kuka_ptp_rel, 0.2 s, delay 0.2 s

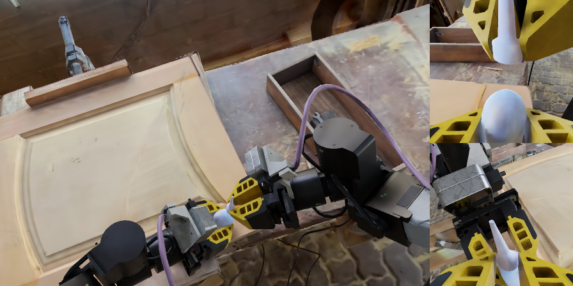R joints 24 73 36 13 -53 -7, 250 -173 193, 18 95 -26, 95 -23 -22, 17. L joints -62 129 85 29 18 5, 252 -149 139, 16 -96 -24, -99 -17 -1, 28. Camera 102 -116 703, 46 -11 -88, -33 -94 -6

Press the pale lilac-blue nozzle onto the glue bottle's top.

R: PTP_REL {A1 0.20, A2 0.28, A3 -0.08, A4 0.39, A5 0.20, A6 0.17}
R: GRIP(0.0)
L: GRIP(0.0)
